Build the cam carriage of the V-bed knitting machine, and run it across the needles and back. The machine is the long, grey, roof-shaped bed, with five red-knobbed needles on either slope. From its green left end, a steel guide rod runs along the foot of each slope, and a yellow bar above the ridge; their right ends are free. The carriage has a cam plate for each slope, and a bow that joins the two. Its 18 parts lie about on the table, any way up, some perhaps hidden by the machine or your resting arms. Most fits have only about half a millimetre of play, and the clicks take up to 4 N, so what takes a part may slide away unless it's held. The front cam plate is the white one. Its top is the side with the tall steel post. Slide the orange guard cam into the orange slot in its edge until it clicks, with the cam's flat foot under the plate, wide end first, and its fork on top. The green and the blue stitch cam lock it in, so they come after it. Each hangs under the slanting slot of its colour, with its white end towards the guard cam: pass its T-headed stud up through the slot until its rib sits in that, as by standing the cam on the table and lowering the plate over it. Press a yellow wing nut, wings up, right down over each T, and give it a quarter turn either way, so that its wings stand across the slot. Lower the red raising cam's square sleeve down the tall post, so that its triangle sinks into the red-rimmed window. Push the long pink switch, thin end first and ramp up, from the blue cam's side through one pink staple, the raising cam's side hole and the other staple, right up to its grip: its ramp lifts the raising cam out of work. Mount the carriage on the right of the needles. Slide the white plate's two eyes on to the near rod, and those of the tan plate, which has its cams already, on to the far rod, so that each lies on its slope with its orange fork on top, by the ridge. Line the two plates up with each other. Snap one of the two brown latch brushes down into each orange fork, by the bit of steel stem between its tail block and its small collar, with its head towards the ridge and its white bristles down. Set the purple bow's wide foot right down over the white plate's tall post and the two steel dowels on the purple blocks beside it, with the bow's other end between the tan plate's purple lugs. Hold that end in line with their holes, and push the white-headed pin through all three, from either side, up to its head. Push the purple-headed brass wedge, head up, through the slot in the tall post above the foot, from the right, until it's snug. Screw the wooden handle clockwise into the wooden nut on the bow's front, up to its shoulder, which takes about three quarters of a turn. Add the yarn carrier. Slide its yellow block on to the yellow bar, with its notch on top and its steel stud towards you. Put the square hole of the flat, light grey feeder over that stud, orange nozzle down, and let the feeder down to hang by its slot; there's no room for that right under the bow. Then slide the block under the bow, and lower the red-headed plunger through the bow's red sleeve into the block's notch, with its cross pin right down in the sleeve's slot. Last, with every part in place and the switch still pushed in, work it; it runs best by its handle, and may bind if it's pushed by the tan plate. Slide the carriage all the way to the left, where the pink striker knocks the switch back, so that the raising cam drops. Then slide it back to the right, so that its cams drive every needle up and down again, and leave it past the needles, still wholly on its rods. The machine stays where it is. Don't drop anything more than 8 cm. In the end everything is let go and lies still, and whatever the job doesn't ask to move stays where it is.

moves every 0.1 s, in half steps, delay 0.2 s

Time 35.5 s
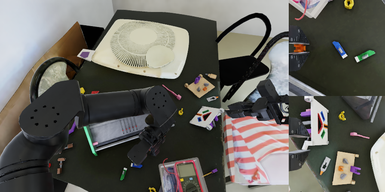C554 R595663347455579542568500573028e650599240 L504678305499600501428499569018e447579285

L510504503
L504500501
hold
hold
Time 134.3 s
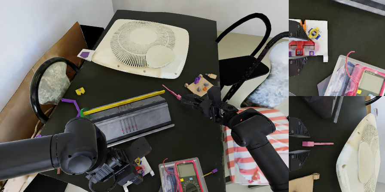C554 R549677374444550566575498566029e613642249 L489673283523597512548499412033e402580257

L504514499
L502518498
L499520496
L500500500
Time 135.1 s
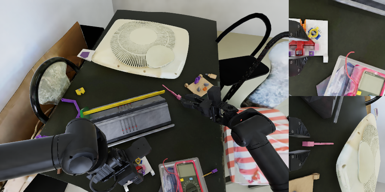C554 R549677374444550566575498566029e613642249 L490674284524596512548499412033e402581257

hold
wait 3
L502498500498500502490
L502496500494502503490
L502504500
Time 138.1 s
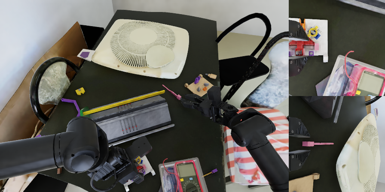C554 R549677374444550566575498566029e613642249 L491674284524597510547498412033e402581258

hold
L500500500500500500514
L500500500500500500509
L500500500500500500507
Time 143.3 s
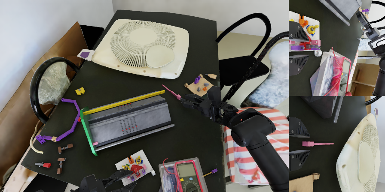C554 R549677374444550566575498566029e613642249 L486674278577550541547500412030e387592206

hold
hold
L498504500500498500470
L498504500500498500471
L500504498500498500479
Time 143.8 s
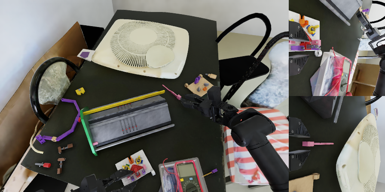C554 R549677374444550566575498566029e613642249 L486674278576550541547500412016e387592207

L500502500500500500491
L500502498500500500490
L500502498500500500490
R493506509
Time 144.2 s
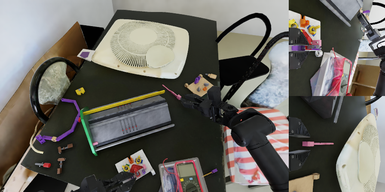C554 R549677374444550566575498566029e612642250 L486674278576550542548500412011e387592207

R486512514498502502500
R484510514
R488508513
R492508513
R491506511
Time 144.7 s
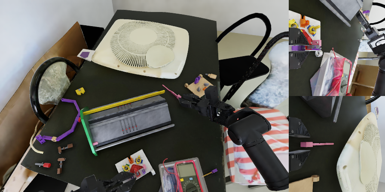C554 R547679377444550566576500565029e610643251 L486674278576550542548500412011e387592207

R491504511
R491504511
R491504511
R493502507
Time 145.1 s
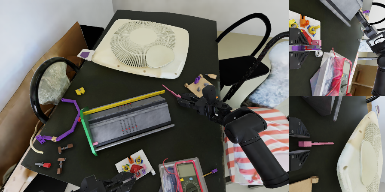C554 R546681379444550566576500565029e608643253 L486674278576550542548500412011e387592207

R496500503
hold
hold
hold
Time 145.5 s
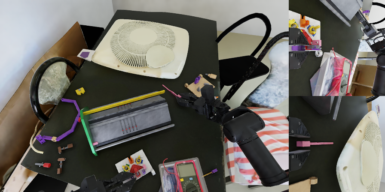C554 R545681379444550566576500565029e607643254 L486674278576550542548500412011e387592207

R500498500502498500471
R500498500502498498471
R502502500500500498479
R504502499500500498489
R504502499498500500489
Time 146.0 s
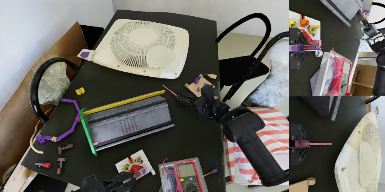C554 R544680380443549566575499566011e607643254 L486674278576550542548500412011e387592207

R504504499498500500489
R502504500
R504504501
R502504498
R502504498
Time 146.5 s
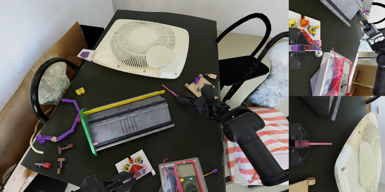C554 R544680380443550566575499566011e608642254 L486674278576550542548500412011e387592206

R502504498
R502504498
R502504498
R502502498
R502502498
R502484498 L500480500
R502464498 L500460500
R502428484502494498490 L507418511504502501490
R502400470506488499490 L517380524510506499490
R502404454508476499490 L537372541518512500490
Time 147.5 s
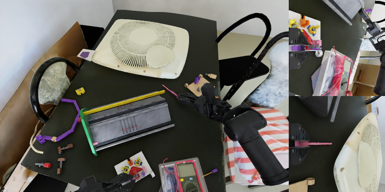C554 R544672377442551564573499568011e612640254 L486667277576552539547499412011e388590202

R501422442506464499490 L550384551524518505490
R506444440506466497490 L554444549524520505490
R505452442508470497490 L551496547524520503490
R501470448504474499490 L538524535516516504490
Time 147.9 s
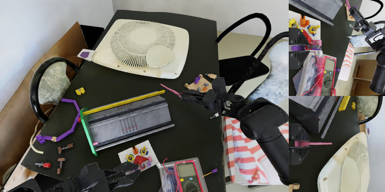C554 R544658367430549553558496581011e620635253 L494652284578550537537510408011e388589204

R503474446504476499490 L520506521508508501490
R502474436504474499490 L509490509
R502478440504476499490 L505484507
R502482440504474499490e523488477 L505484505
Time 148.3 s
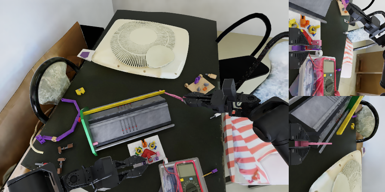C554 R543653354421548539541494591011e628630249 L498657288579551535531516406011e387591215

R501484432504472499490e521488474 L505484505
R502486440506476499490 L505484505
R502492438506474499490 L505484505
R501496430504470499490 L505484505
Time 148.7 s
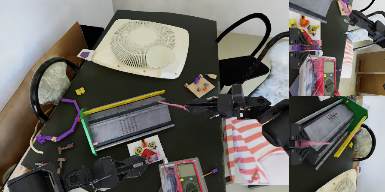C554 R543649340415547523521490597011e633627244 L498657288579551534531516406011e387591215

R504498440504476499490 L503488504
R502500440504474499490 L501490504
R499502429504468499490 L502494502
R502504450504476499490
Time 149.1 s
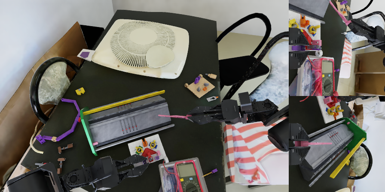C554 R543648328412547509504488599011e636624241 L498656288580549535531517406011e387591215

R502510456504478499490
R500512454504476499490
R500512456504476499490
R501506476502486498490
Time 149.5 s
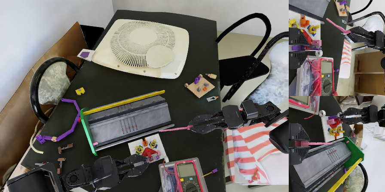C554 R543650317412548494485484598011e638623240 L499655288580549535531517406011e387591215

R502506484502492498490
R500510482502492498490
R501512480500490500490
R500510484500492500490
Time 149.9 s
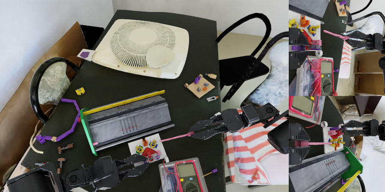C554 R543651312414549488477483596011e638623241 L499655289580549535531517406011e387591215

R499508490502494500490
R500506488502494500490
R500508488502494500490
R500508488502494500490
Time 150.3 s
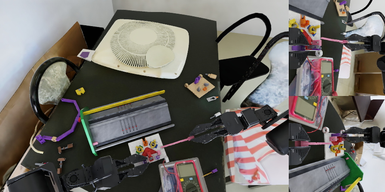C554 R543654309414549483471483594012e637623240 L499655289580549535531517406011e387591215

R499504492
hold
hold
hold
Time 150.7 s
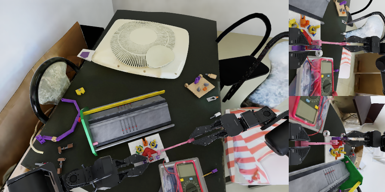C554 R543654308415549481469482594012e637624241 L499655289580549535531517406011e387591215

hold
R496500498
R493500495500498498490
R487500494
R480500496
R478500495
R477498493
R481500494
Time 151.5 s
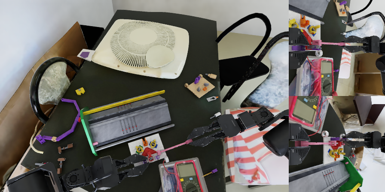C554 R539655306415550481469482593012e637624241 L499655289580549535531517406011e387591215

R483500494
R485500494
R487500494
R487500494
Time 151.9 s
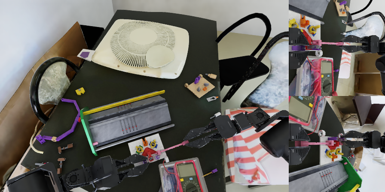C554 R536655305415550481469482593012e636625241 L499655289580549535531517406011e387591215

R485500494
R490500497
R496500499
hold
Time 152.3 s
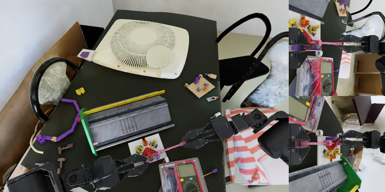C554 R534655305415550481469482593012e636625241 L499655289580549535531517406011e387591215

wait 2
R496500498
R494500497
R486500496
R481500494
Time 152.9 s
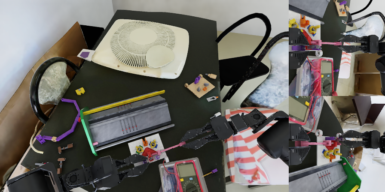C554 R533655304415550481469483593012e635626242 L499655289580549535531517406011e387591215

R479500493
R479500493
R481500494
R483500494
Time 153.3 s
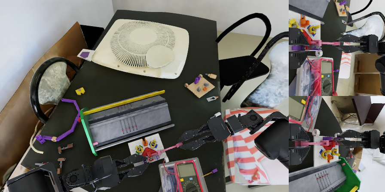C554 R530655303415550481469483593012e634627242 L499655289580549535531517406011e387591215

R487500494
R487500494
R485500494
R485500494
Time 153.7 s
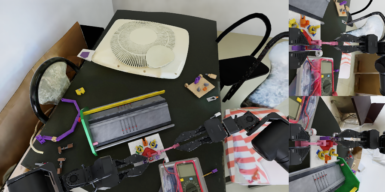C554 R527655302415550481469482593012e634627243 L499655289580549535531517406011e387591215

R490500497
hold
hold
hold
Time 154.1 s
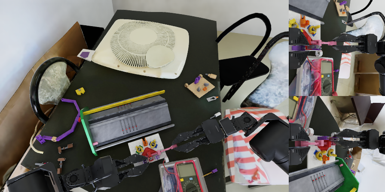C554 R525655302415550481469482593012e633628243 L499655289580549535531517406011e387591215

hold
R498500498
R494500497
R486500496
R481500494
R477500493
R477500491
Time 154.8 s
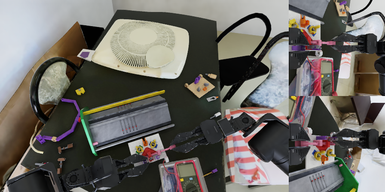C554 R523655301415550481469483593012e632629243 L499655289580549535531517406011e387591215

R479500491
R479498491
R479498491
R479498491
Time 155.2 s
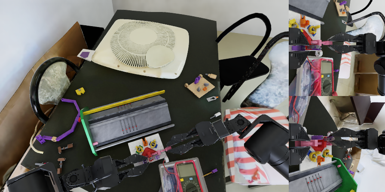C554 R518655299415550481469483593012e630630244 L499655289580549535531517406011e387591215

R485498494
R487498494
R487498492
R491498493
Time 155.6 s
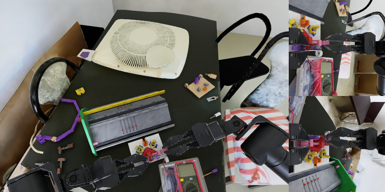C554 R515655298416550481469483593012e629631245 L499655289580549535531517406011e387591215

R491498495
R487496492
R491496495
R495496495
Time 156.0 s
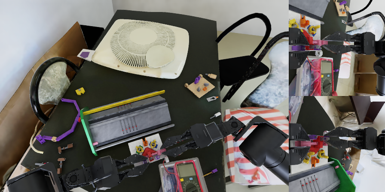C554 R513655298416550481469483593012e629632245 L498655289580549535531517406011e387591215

R495498495
R495498495
R495496493
R497496494
R497496494
R497496494
R497496494
R497496494
R497496494
R497496494
R497496496
R498498498500498502514
R498500500500500500513
R498500500500500500511
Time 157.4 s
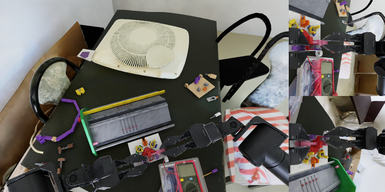C554 R513655298416550481469483593016e628632245 L498655289580549535531517406011e387591215

R501502504
R501502504
R501502504
R503502504
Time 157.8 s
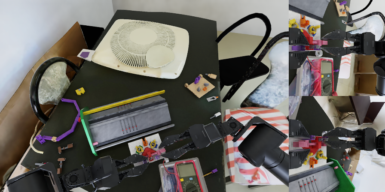C554 R513655297416550481469482593023e629631245 L499655289580549535531517406011e387591215

R503502504
R501502504
R501502504
R503502504
R503502504
R503502504
R503502504
R501502504
R501500504
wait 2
R517490506
R535480510
R537470511
R531464508
R533480528500510500500
R538500553499518504500
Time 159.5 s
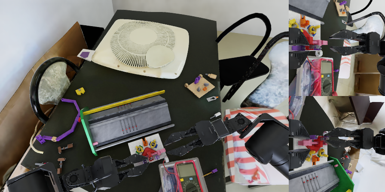C554 R520648300415550482470482594023e632629244 L499655289580549535531517406011e387591215

R536510553498518504500
R533512555498520504519
R533510561497522506519
R536514565497522506514
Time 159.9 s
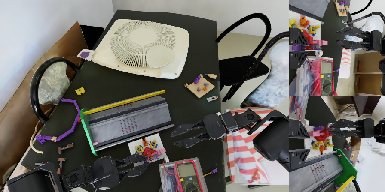C554 R526649309413548492481482597027e633628243 L499655289580549535531517406011e387591215

R525510541499514504505
R525508541499514504500e487516488 L511480511504500501490
R529510554499520506500e485520490 L523458525508500503490
R536514567497524508500 L530446530512500503490
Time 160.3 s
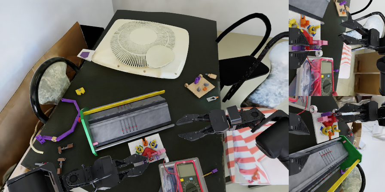C554 R532652321411544504495483598041e632630241 L500653290579549536531518407011e387590217

R525510543498516504500 L520464519510500503490
R525510543499516504500 L525476523510500503490
R529510554499518506500 L534478537513500506490
R536514565497522506500 L543472544517502506490
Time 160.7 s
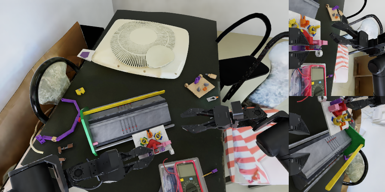C554 R538654332410541515509484598041e629633240 L505646296578548540531526409011e388590223

R525506545499516504500 L527484528510500503490
R525506543499516504500 L528492530510500503490
R531512556499520506500 L535496543511500505490
R536514565499522506500 L546492548513502506490
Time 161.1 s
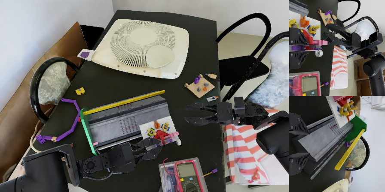C554 R543656340411539524520485597041e628634240 L511643302577547543530533411011e390589233

R525508543499514504500 L528496534510500503490e517512542
R525506545499514504500 L526502534510498503490e519516539
R531508558499520506500 L535508543511498505490
R536510567499522508500 L546506550513500506490
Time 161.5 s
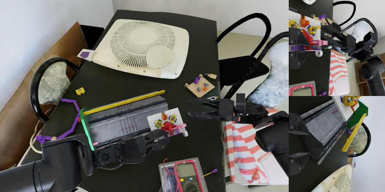C554 R549659352414536536534487593041e624636242 L520642310576545547529542414011e395591245

R523506543499514504500 L528504534510500503490
R525506543499516504500 L524512533510500503490
R531510556499520506500e472514515 L533520542511498505490
R538514565497522506500 L542522548511500505490
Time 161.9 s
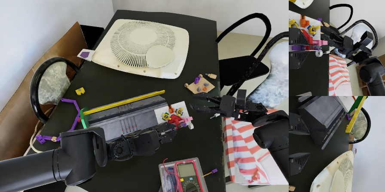C554 R555660362418533547546489588041e621638244 L528643318575543550527549417011e401593255

R525506545498516504500 L526516534508500503490e527522528
R525506545499516504500 L524520535510498503490e527528524
R529510556499518506500 L531530538511498505490
R536512565499522508500 L539536541513500506490
